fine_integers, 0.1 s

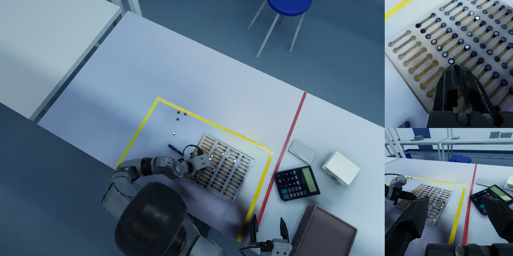R 168 -276 197, 88 40 -25, 39 -92 -7, 80. L 249 -15 20, 52 -47 -72, -67 -75 0, 9. Camera 104 -38 964, 26 15 -95, 50 -87 0
16848,-27596,19725,-22337,-4002,-17091,7980,24949,-1476,1958,25068,-9564,10212,922

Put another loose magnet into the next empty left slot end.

16846,-27596,19737,-22340,-4009,-17095,7980,24582,-1810,1789,24986,-9572,10071,264
